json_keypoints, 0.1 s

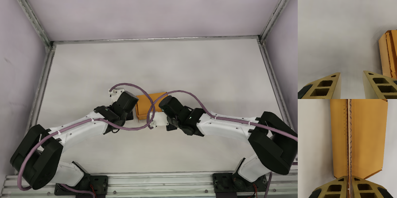R 269 -31 74, 55 31 -78, 80 9 60, 1. L 294 157 78, 62 6 -78, 11 -99 1, 23. Camera -141 21 943, 49 2 -87, -1 -100 -3
{"right": {"points": [203.2, -67.2, 167.3, 260.8, -31.5, 67.8, 277.6, -29.7, 80.3]}, "left": {"points": [219.4, 149.4, 171.2, 296.8, 135.8, 78.0, 292.0, 178.1, 77.6]}}

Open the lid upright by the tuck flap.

{"right": {"points": [210.2, -70.9, 176.4, 258.8, -37.2, 71.5, 275.8, -35.4, 81.9]}, "left": {"points": [219.5, 149.3, 171.4, 296.8, 135.3, 78.2, 292.0, 178.5, 77.8]}}
